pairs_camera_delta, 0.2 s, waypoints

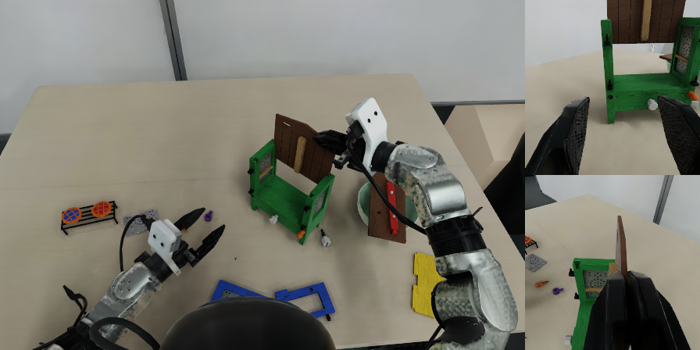R 99 -62 596, -75 -33 57, 64 -60 48, 4. L -95 84 631, 67 -62 41, 74 54 -40, 50. Camera 671, 2 -63 -78

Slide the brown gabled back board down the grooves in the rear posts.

R: position x=+1 y=+6 z=+9 rotation rx=+0.0 ry=+0.0 rz=-0.1 grip=-4 | L: position x=+0 y=+0 z=+0 grip=+1
